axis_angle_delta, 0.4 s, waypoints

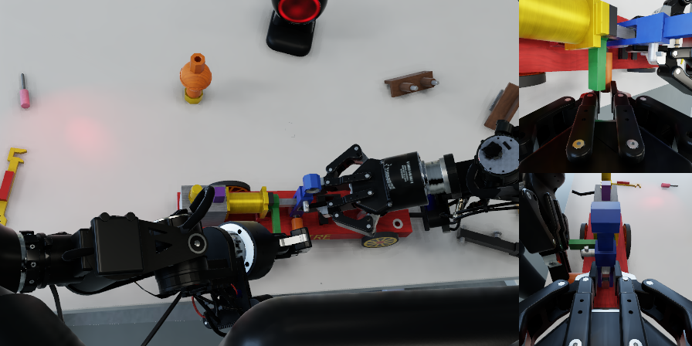R 314 -34 100, 1 87 -50, 100 0 2, 21. L 254 -13 71, 24 -69 -69, 0 -71 71, 14. Camera 3 197 883, 41 -18 -89, -9 -98 16

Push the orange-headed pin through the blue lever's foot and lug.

right position: 0.0 -0.1 -0.2; rotation: -0.75 0.51 0.42 0.4; gripper: 0.0
left position: 1.0 0.2 0.3; rotation: 0.27 -0.77 0.58 0.6; gripper: 0.0
